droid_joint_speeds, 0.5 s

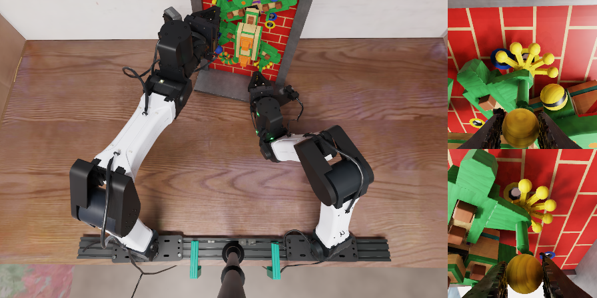R joints 27 115 49 60 21 88, 491 -76 146, 99 9 -10, -10 -9 -99, 23. L joints -21 100 83 13 6 -89, 524 45 358, 90 -42 -7, 5 -6 100, 23. Camera 0 21 873, 34 1 -94, 0 -100 -1

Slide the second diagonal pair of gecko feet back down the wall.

[-0.02, 0.05, 0.06, -0.01, -0.02, 0.00, 0.87, 0.00, 0.05, 0.06, -0.03, 0.00, 0.00, 0.87]
